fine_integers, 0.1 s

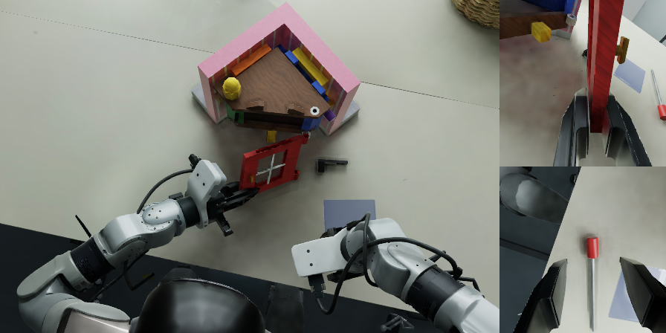R 174 -142 54, -12 26 -96, 92 40 -1, 47. L 268 2 59, 57 -77 -30, -68 -64 35, 9. Camera 77 -32 936, 25 5 -97, 20 -98 0
17384,-14174,5392,-15867,-24122,-2176,4743,26789,174,5919,20018,-5736,12081,896

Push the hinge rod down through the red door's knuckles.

17476,-14142,4738,-16197,-24530,-1802,4828,26777,186,5913,20011,-5710,12070,4
